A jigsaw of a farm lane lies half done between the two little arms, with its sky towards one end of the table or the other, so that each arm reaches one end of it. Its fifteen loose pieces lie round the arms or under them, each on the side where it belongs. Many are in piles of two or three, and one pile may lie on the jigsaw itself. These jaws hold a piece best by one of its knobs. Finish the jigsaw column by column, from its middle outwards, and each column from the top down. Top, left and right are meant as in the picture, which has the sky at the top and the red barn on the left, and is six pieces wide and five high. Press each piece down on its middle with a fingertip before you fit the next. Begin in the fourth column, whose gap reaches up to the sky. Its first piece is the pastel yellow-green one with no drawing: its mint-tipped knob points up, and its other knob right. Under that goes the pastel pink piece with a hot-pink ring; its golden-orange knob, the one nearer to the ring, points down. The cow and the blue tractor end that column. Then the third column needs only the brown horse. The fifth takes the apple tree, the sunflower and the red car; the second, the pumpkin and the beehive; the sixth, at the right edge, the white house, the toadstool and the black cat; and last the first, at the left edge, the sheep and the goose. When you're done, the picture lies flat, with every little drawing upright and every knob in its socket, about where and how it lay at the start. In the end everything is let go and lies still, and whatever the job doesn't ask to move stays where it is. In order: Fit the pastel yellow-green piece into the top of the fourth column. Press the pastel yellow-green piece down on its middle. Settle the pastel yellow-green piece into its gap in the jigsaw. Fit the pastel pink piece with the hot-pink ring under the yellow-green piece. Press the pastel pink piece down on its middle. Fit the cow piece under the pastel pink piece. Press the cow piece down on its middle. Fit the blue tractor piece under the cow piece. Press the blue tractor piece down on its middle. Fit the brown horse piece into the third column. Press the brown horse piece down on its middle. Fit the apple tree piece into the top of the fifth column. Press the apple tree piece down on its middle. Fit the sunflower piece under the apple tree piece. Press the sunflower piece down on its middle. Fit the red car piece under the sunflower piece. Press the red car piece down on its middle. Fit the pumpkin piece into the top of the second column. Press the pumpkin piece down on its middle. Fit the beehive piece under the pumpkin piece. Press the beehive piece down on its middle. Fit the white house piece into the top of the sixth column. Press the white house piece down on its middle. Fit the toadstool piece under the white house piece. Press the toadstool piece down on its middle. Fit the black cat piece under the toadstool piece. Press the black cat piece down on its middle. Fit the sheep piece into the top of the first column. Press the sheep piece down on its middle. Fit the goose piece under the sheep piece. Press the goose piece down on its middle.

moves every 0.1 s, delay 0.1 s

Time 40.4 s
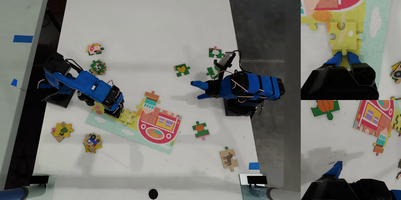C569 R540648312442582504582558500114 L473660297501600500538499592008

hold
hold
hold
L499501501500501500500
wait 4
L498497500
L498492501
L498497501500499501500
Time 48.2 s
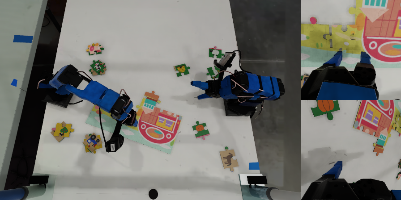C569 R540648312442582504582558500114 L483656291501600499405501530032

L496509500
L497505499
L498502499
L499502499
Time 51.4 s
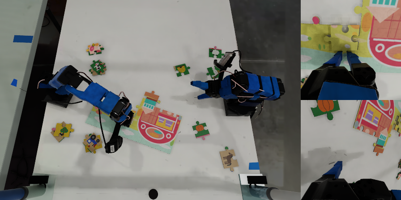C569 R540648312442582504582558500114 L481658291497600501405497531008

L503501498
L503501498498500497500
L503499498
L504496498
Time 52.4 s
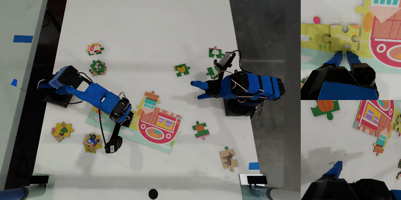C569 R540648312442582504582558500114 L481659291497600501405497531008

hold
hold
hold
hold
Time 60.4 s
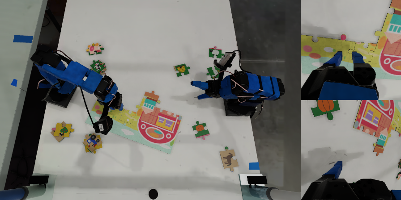C569 R540648312442582504582558500114 L474653303508600496402509518017

hold
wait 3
L502500508500494501515
L504500517500488502515
L505500529500481502511
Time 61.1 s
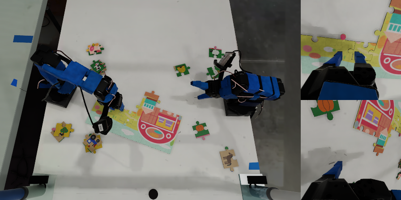C569 R540648312442582504582558500114 L475653304508600496401509515030

L505500537500476501500
L503500549500468502500
L500502557500463503500
L491502561499460504500
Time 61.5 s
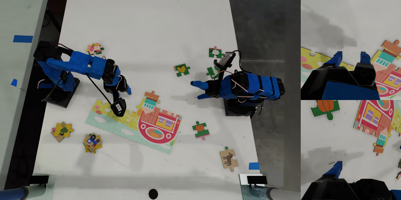C569 R540648312442582504582558500114 L478653323509600499404509473032

L484501561499459503500
L476501559499458503500
L471501557498458503500
L463501552498457503500
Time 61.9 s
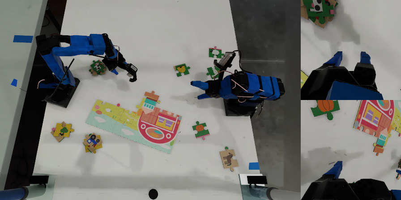C569 R540648312442582504582558500114 L470653348506600502435505424032

L457501547497457503500
L452501540497458503500
L450500534497459502500
L452501523498463501500
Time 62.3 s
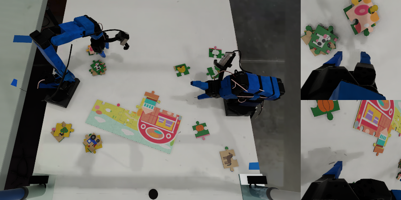C569 R540648312442582504582558500114 L452653365502600502488502401032

L455501516498468501500
L464507510498475501500
L473512507498480500500
L484514502498488501500
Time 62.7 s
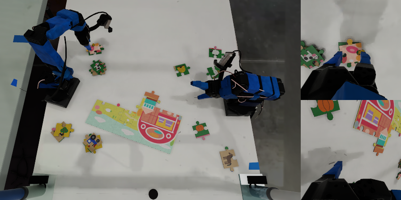C569 R540648312442582504582558500114 L438654371501600502524502403032

L490514500498494500500
L495509499498497500500
L496504498498497500500
L497502498
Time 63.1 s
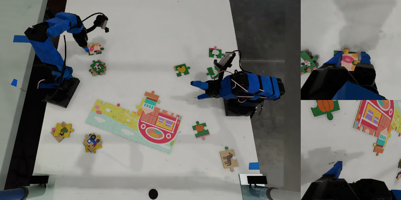C569 R540648312442582504582558500114 L436657371501600501528501404032

L498502498
L498502499
L498502499
L498501499
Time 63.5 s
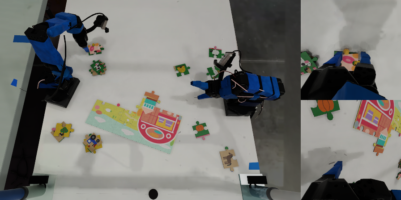C569 R540648312442582504582558500114 L436658371501600501529501404032

hold
hold
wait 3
L499503500500499500495
L498506499499499500495
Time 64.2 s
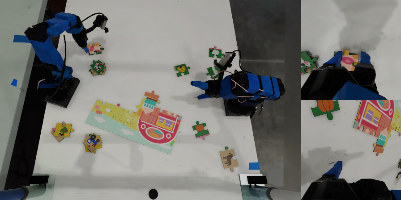C569 R540648312442582504582558500114 L435658371501600501530500405031

L499507499500499500489
L500506499500500500489
L500503500500500500489
L500500500501500500489
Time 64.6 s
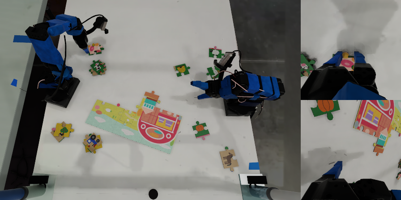C569 R540648312442582504582558500114 L435660371501600501531501405019

L500500499500500500491
L500500499500500500493
L500500500500500500495
L500500500500500500495
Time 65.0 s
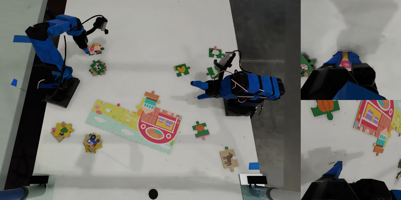C569 R540648312442582504582558500114 L435660371501600501531501405009

L500500500500500500495
L502491500500502500509
L504483500500504500500
L519480501501516500500
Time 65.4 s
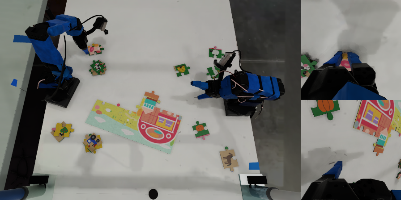C569 R540648312442582504582558500114 L435658370500600498531498405009

L532480502502526499500
L547489495502539499500
L556497489502546499500
L559500478500549500500
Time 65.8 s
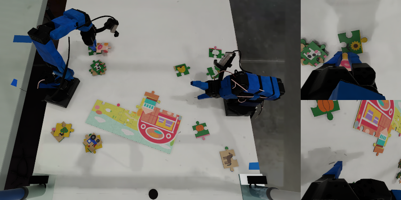C569 R540648312442582504582558500114 L452654368501600500482501402009

L558499473500550500500
L554498466500549500500
L551499460500548500500
L545499454500547500500
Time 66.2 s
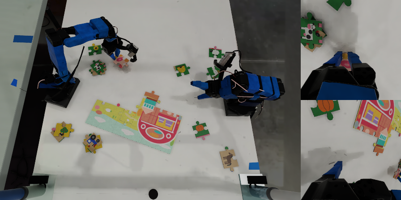C569 R540648312442582504582558500114 L474654355500600499423500437009

L541499450500546499500
L534499447500544499500
L529498444500542499500
L521498448500537499500
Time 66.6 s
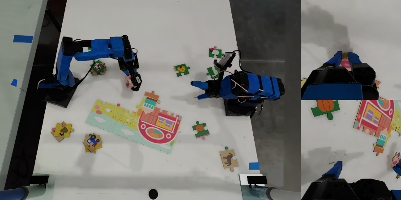C569 R540648312442582504582558500114 L488654333499600499400499495009

L516499453500533499500
L507506465500524500500
L501512474500516499500
L498512484500509500500
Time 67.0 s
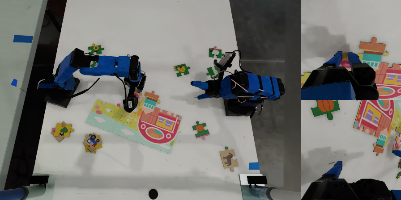C569 R540648312442582504582558500114 L492656319500600500404500529009

L497510490500505501500
L500505495
L499503496
L500500497
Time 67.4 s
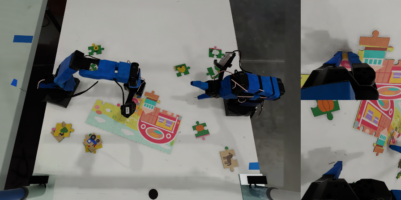C569 R540648312442582504582558500114 L491658317499600500405499531009

L500500497
L500500497
L500500497
hold
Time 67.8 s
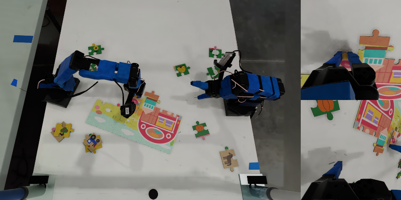C569 R540648312442582504582558500114 L491658316499600500405499532009

hold
hold
L500501499500503499500
L500503498500504500500
L499506498
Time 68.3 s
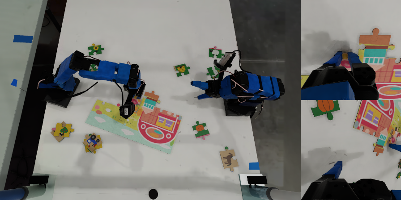C569 R540648312442582504582558500114 L491659316499600500406499535009

L500506499
L499505500
L498503500
L499502500
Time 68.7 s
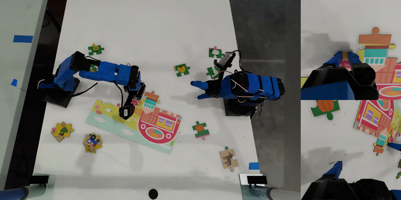C569 R540648312442582504582558500114 L491660316500600500407500536009

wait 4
L500500500
L501499500
hold
hold
hold
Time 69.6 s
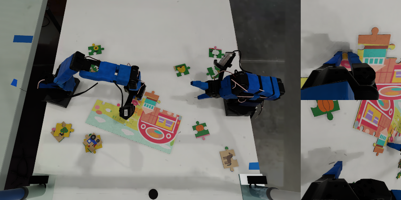C569 R540648312442582504582558500114 L491660316500600500407500536009

hold
L499498500
L498496500
L498499501
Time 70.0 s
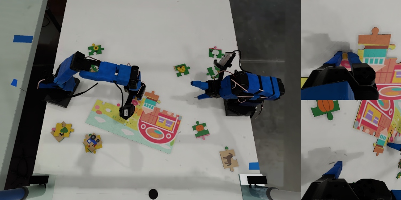C569 R540648312442582504582558500114 L491660316499600500407500536009

L500502500
L500504500
L501503500
L499502500
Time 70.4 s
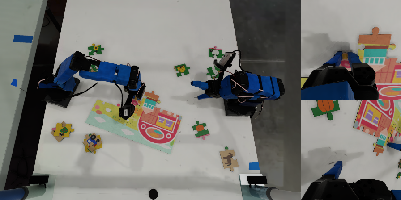C569 R540648312442582504582558500114 L491660316500600500407500536009

L499502500
L499502500
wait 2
L499502500
hold
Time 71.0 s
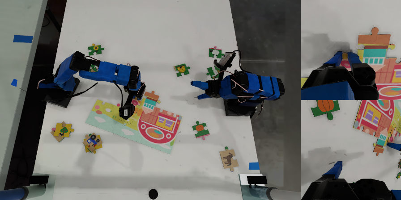C569 R540648312442582504582558500114 L491660316501600500407501536009

hold
L500498500
L501495500
L501496500
L501497500
L501497500
L501496500
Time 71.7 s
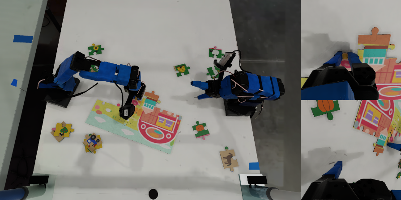C569 R540648312442582504582558500114 L491660316500600500407500536009

L501497500
L501497500
L501497500
L501498500
L501498500
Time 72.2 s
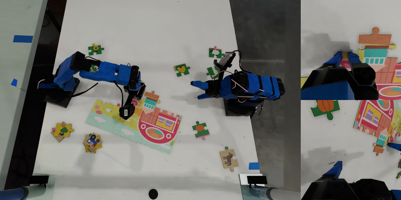C569 R540648312442582504582558500114 L491660316499600500407499536009

L501498500
hold
hold
hold
L500500500500500499514
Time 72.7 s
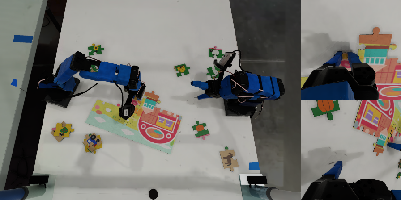C569 R540648312442582504582558500114 L491660316499600500407499536009

L500500500500500499507
hold
hold
hold
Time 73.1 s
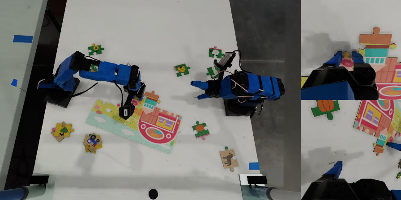C569 R540648312442582504582558500114 L491660316499600500407499536017

hold
hold
L500498502500498500500
L499496505500497500500
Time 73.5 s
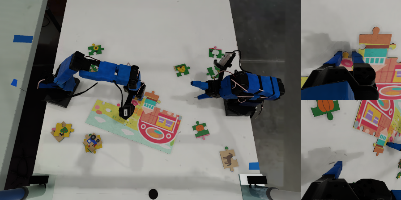C569 R540648312442582504582558500114 L491660316499600500407500536016

L499493497500501499500
L500489489500505497500
L502492481499508493500
L501497476499510492500
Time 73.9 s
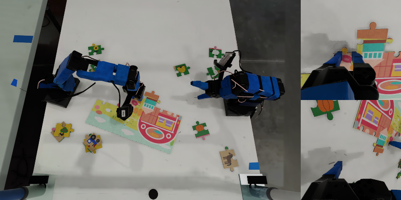C569 R540648312442582504582558500114 L491657312504600499409504541016

L501502483499506494500
L501504490499502497500
L499506497
L495508500
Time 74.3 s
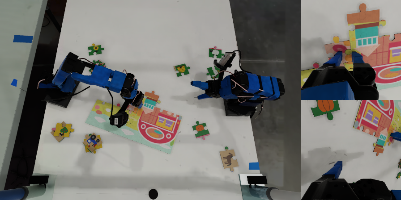C569 R540648312442582504582558500114 L491659307509600497413510548016

L494507502
L495506501
L496505501
L497504501
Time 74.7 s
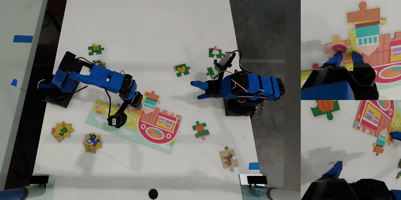C569 R540648312442582504582558500114 L490659307512599497413513548016

L502492500
L507481499
L508485499
L505494499
